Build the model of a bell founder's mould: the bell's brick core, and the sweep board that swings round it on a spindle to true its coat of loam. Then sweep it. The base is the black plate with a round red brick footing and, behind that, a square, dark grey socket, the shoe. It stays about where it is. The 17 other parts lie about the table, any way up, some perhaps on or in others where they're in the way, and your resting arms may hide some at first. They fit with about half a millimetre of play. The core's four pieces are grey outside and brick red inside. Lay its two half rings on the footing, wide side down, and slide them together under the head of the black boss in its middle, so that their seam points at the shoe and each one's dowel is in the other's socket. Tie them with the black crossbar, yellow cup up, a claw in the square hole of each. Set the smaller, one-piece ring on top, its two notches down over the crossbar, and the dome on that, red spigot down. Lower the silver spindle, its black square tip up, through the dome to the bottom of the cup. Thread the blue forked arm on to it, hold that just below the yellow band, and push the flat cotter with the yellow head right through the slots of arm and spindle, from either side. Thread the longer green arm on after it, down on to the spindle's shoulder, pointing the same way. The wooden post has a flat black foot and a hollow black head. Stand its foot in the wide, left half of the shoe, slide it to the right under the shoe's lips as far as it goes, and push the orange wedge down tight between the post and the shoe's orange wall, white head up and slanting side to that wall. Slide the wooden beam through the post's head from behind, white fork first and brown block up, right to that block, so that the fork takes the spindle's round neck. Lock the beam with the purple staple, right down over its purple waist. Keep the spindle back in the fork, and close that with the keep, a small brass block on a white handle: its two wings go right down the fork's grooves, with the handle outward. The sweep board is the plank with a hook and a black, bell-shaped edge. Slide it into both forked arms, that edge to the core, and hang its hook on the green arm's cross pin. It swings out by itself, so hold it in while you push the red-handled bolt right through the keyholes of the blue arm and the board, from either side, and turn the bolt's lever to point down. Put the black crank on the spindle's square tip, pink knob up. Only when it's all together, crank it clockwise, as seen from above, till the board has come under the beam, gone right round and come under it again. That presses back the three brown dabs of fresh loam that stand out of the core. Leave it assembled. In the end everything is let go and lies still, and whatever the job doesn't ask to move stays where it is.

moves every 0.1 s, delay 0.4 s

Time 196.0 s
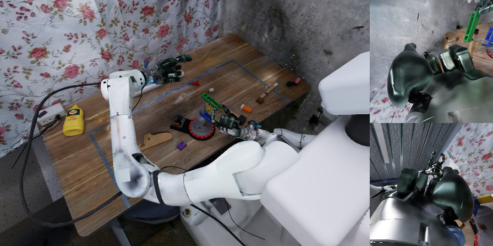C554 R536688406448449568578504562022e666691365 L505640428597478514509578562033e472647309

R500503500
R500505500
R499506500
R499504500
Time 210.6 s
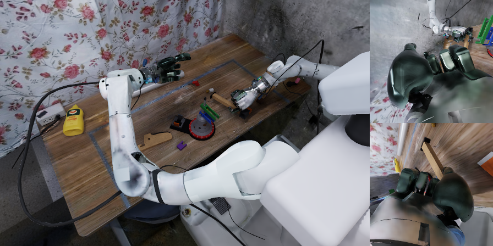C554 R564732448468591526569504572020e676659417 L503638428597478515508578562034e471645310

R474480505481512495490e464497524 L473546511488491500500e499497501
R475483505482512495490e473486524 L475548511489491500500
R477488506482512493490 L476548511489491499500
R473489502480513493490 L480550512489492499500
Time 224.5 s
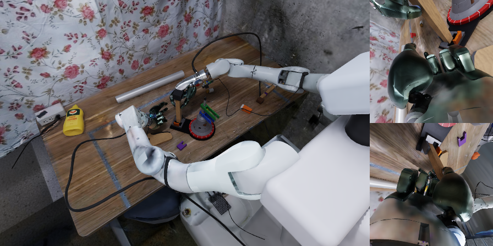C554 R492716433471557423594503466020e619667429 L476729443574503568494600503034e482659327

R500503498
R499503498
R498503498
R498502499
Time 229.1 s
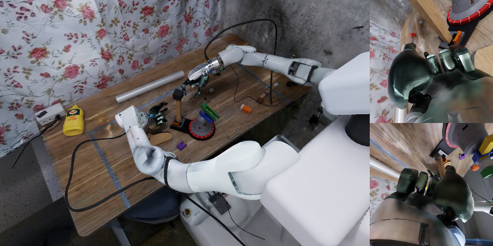C554 R517711447477578442597519486042e637660434 L476729443574503568494600503034e482659327

R553508496525486509500
R552508494524486509500
R551509494524486508500
R551510495525486508500
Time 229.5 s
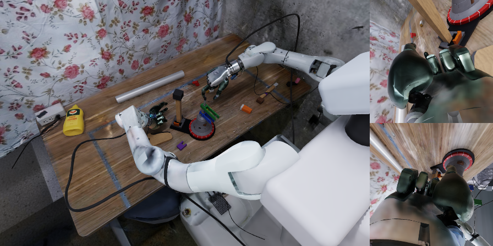C554 R538716448476591466595529511042e656657431 L476729443574503568494600503034e482659327

R545510494522487508500
R540510492519488507500e533467478
R537511494518490506500e524469481
R536510497518491506500
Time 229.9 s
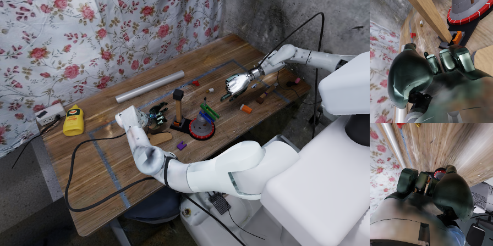C554 R562722448468595498585529543042e677646423 L476729443574503568494600503034e482659327

R539511499521489507500
R546515501524487508500e531520456
R549517504524488508500e531529451
R545518505522490508500
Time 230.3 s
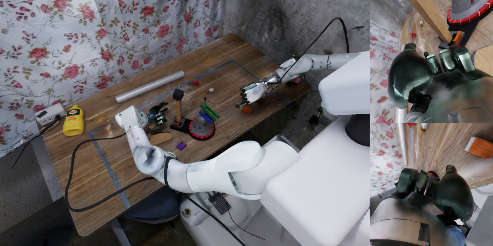C554 R577727445459590517575522563042e690639412 L476729443574503568494600503034e482659327

R531515506518492507500
R523516504512495504500
R511511503506497502500
R504508503503499501500
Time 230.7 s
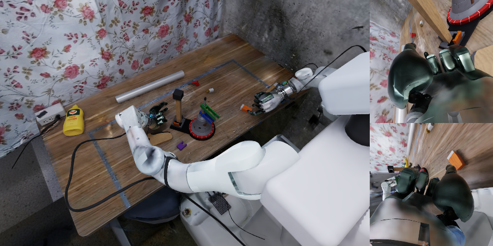C554 R593733446447577535561507579042e697643402 L476729443574503568494600503034e482659327

R500504503e497498506
R500503502e497496507
R501502501
R501502500
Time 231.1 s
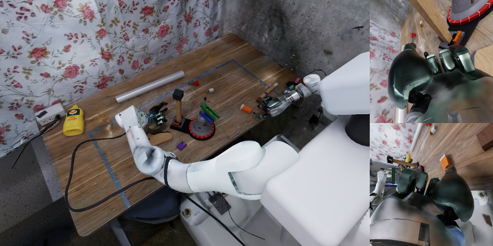C554 R598738447442570541557500582042e698646398 L476729443574503568494600503034e482659327

hold
hold
hold
hold
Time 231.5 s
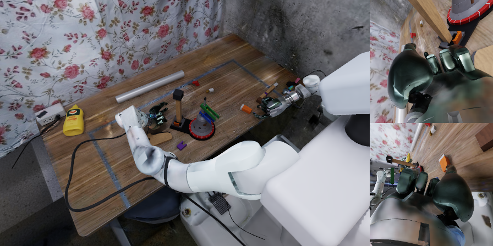C554 R598739447442570541557500582042e697646399 L476729443574503568494600503034e482659327

R495505504
R490510507
R487516509
R486520509
R488518507
R490514505
R493510503e491506508
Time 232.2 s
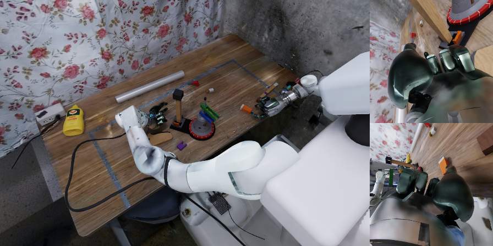C554 R595742451441570542557499582042e695650401 L476729443574503568494600503034e482659327

R495508502e493502509
R498505500
R500503499
R501502499499500500460
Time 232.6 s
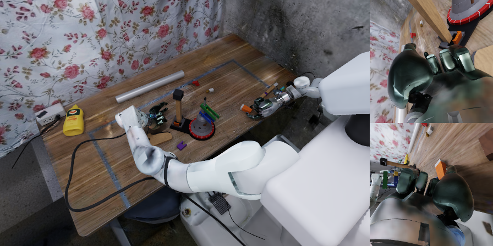C554 R591747453442570541557499582042e691655403 L476729443574503568494600503034e482659327

R501502499499500500460
R500501499500500500480
R500501498500500500480
R500501498500500500480
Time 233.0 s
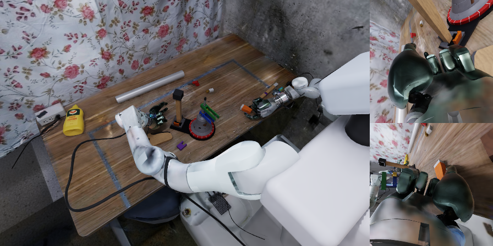C554 R590748454442570541557500582024e690655405 L476729443574503568494600503034e482659327

R500497498
R500493498
R500482500
R499473502
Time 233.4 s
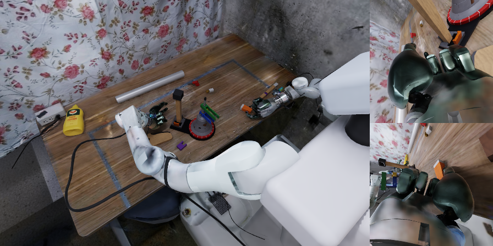C554 R590748454442570541557499582024e690655405 L476729443574503568494600503034e482659327

R498471501
R498472500
R499483500
R498493501
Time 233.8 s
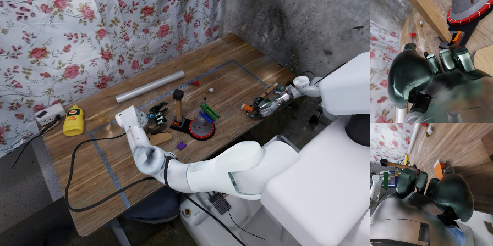C554 R591743453442570541558500582024e691650405 L476729443574503568494600503034e482659327

hold
R499498500
hold
R499498501
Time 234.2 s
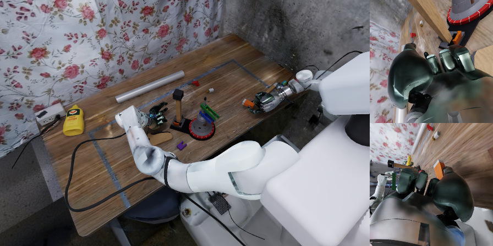C554 R590736453442570541557500582024e693643407 L476729443574503568494600503034e482659327

R499498501
hold
hold
hold
